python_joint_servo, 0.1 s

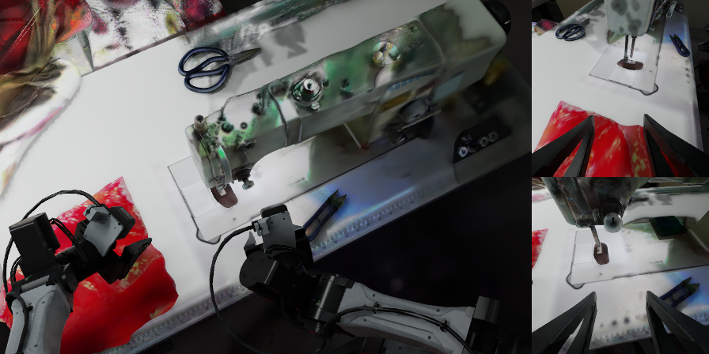R joints 41 64 22 -7 36 33, 265 -131 95, 79 -9 -60, -11 -99 1, 59. L joints -2 102 56 -14 48 52, 373 86 91, 29 -76 -58, -93 -37 2, 60. Camera 35 -14 1053, 32 -15 -93, -43 -90 0
right.servo_j([0.721, 1.110, 0.385, -0.117, 0.631, 0.572])
right.gripper.move(0.059)
left.servo_j([-0.043, 1.782, 0.972, -0.249, 0.838, 0.899])
left.gripper.move(0.060)

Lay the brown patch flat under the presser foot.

finish()
